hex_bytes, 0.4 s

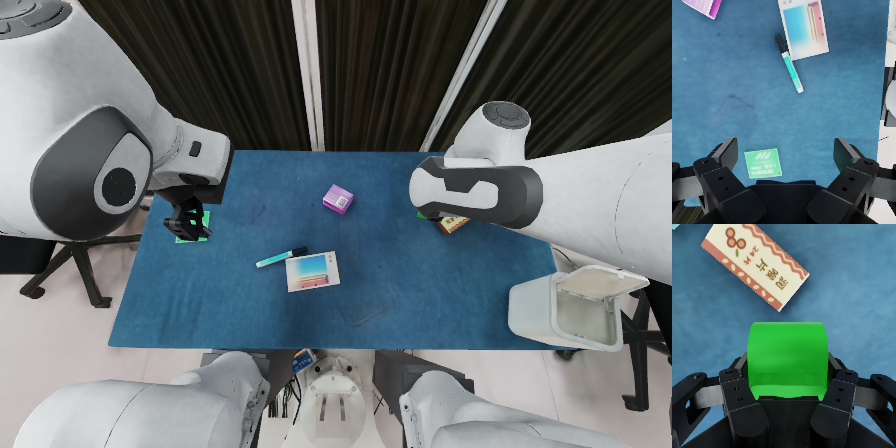R 258 643 303, 0 100 1, -30 1 -96, 60. L -227 447 202, -2 100 1, -7 0 -100, 85. Camera 750, 0 93 36, 100 0 0

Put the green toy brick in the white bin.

A76A085957F980447FC52800800800800800800000
